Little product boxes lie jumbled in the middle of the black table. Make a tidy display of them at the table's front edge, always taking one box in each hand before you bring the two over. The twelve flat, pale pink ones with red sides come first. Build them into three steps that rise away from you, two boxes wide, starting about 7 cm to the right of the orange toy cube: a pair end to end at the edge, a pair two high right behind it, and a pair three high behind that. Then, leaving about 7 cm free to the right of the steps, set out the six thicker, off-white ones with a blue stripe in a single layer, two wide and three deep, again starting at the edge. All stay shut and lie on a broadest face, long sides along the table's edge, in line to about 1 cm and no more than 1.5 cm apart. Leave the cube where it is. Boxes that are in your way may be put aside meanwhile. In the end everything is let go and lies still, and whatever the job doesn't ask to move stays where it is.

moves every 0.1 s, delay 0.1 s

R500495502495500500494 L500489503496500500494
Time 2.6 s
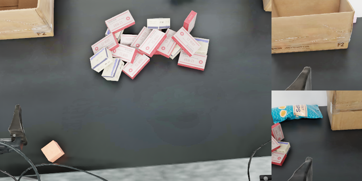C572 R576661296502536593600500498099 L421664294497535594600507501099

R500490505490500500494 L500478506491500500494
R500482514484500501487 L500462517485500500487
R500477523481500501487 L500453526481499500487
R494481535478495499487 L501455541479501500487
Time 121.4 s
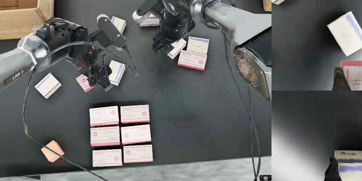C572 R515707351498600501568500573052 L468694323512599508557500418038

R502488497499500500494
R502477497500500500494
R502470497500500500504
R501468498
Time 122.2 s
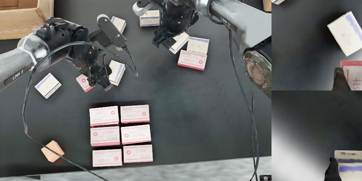C572 R516697350499600501568500573052 L468694323512599508557500418038

R499492501
R499494501
R499494501
R499494501
R499495501
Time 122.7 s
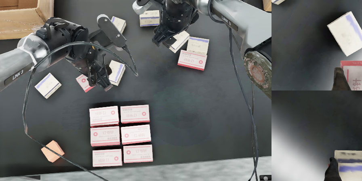C572 R516695350499600501568500573052 L468694323512599508557500418038

R499496501
hold
hold
hold
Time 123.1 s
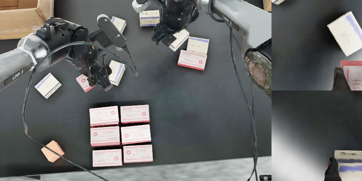C572 R515694350498600501568500573052 L468694323512599508557500418038

hold
R509502497
R518503494
R532506486
R544510482
R555512476
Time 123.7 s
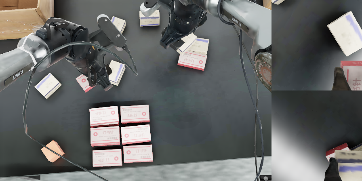C572 R524694346499600500568501573052 L468694323512599508557500418038

R562513473500499500500
R560513473
R556513475
R544515480
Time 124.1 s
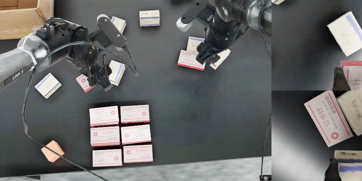C572 R542697338500600499568501573052 L468694323512599508557500418038

R535518484
R521521490
R511522494
R504521498
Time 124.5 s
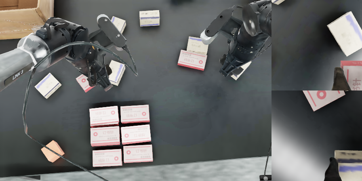C572 R553701333500600500567500574052 L468694323512599508557500418038

R502521498
R502516497
R502512496
R502509496499501500514
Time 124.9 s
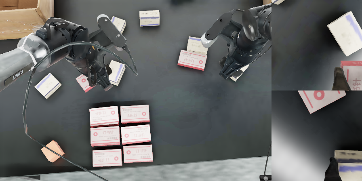C572 R553705334499600501567500574052 L468694323512599508557500418038

R502507496499501500511
R502507495499501500506
R502507495
R501495497
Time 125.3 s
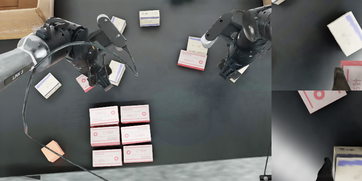C572 R553706333499600501567500574063 L468694323512599508557500418038

R501481500
R494474501500506500500
R488471502500510500500
R478475505500522500524
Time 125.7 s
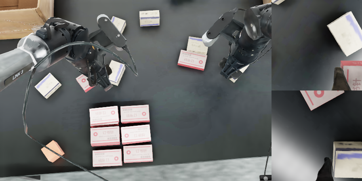C572 R553701333499600501571500570063 L468694323512599508557500418038

R472478506499531501524
R468478508499540501512
R467477509499544501500
R466478509499545501500
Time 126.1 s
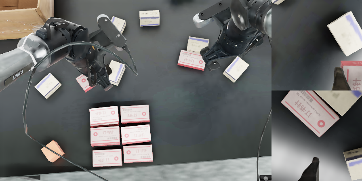C572 R544694335499600502593501538086 L468694323512599508557500418038

R466479508499546501500
R468482507499542500500
R469484507499538500500
R477495505499527500500
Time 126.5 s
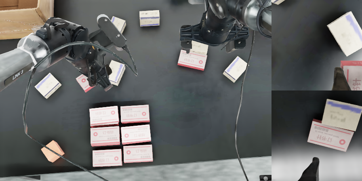C572 R533689337498600502600502490086 L468694323512599508557500418038

R484505504499518499500
R492506502499508499500
R496503501500503499500
R498499502
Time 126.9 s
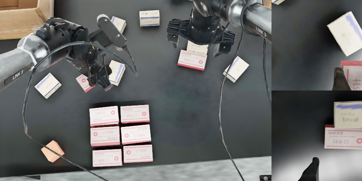C572 R529691336499600500597501476086 L468694323512599508557500418038

R498497502
R499497502
R500497501
R500497502
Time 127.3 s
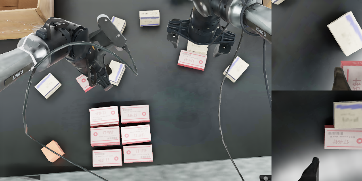C572 R529691337499600501597501475086 L468694323512599508557500418038

R500498502
R499498501
hold
hold
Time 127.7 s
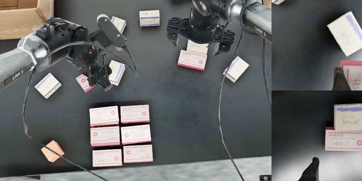C572 R529690337499600502597501475086 L468694323512599508557500418038

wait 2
R501513498
R502526497499500499500
R502540497
R501547498
R501542498
R500535499
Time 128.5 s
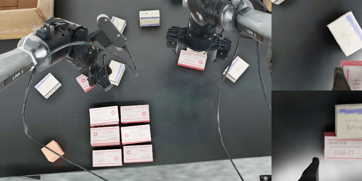C572 R530701337501600500597499475086 L468694323512599508557500418038

R500526499
R501522499
R500514500
R499508501500501501500
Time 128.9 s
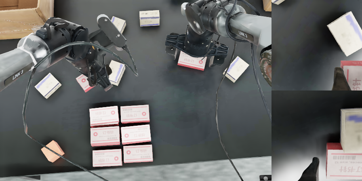C572 R529709337501600500597500475086 L468694323512599508557500418038

R500504501500501501494
R500503501501500501494
R499503501501500501487
R499503500501500501487
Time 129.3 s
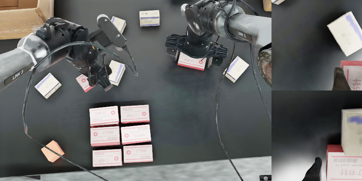C572 R529709337501600501597500475076 L468694323512599508557500418038

R499503500500500501487
R499503499500500500487
R500503499500500500487
R500503499500501500487
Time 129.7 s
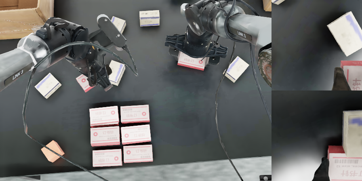C572 R529709337500600501597500475067 L468694323512599508557500418038

R501492499500500500494
R501482498500500500494
R501476498499500500494
R501472498499500500504
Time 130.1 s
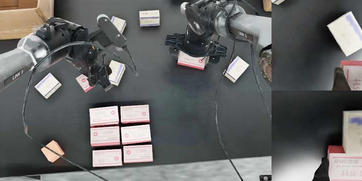C572 R529707337500600502597501475068 L468694323512599508557500418038

R501474497
R499475499
R498481500
R498487500
